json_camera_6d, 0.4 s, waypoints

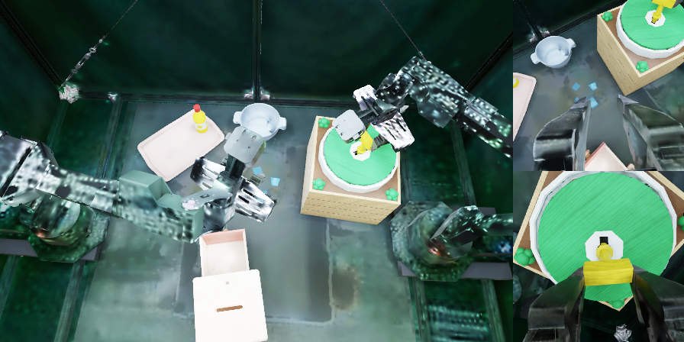R 243 -68 776, -10 47 88, -46 -80 38, 42. L -7 6 659, 41 -31 86, 84 49 -22, 27. Camera 927, 1 -41 -91
{"right": {"position": [0.243, -0.068, 0.776], "rotation": [-0.883, 0.366, -0.294, -0.460, -0.802, 0.382], "gripper": 0.042}, "left": {"position": [-0.007, 0.006, 0.659], "rotation": [0.352, -0.814, -0.463, 0.843, 0.490, -0.221], "gripper": 0.027}}

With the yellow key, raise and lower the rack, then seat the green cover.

{"right": {"position": [0.241, -0.070, 0.768], "rotation": [-0.879, 0.368, -0.303, -0.465, -0.800, 0.378], "gripper": 0.000}, "left": {"position": [-0.008, 0.006, 0.660], "rotation": [0.352, -0.813, -0.464, 0.843, 0.491, -0.220], "gripper": 0.028}}
